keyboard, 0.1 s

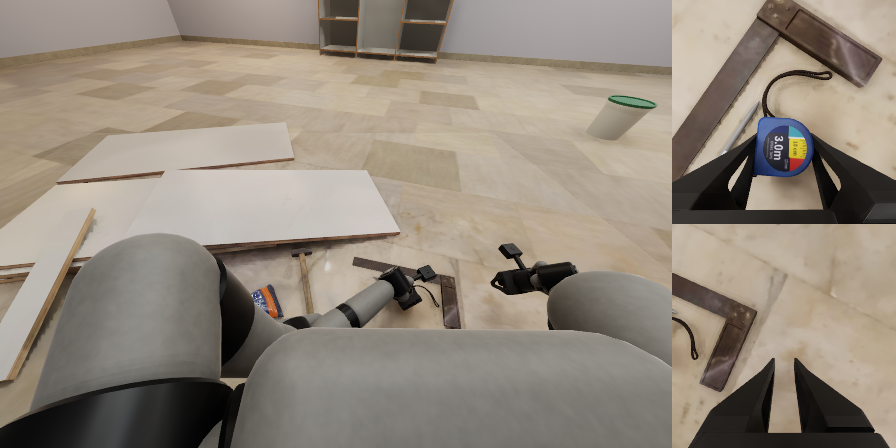R 534 630 350, -7 91 41, 99 0 16, 23. L 256 698 340, 47 87 16, 33 0 -94, 60. Base. Camera 738, 1 72 69, 100 -2 0

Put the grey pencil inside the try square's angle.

L> d2 f1 w2 x41
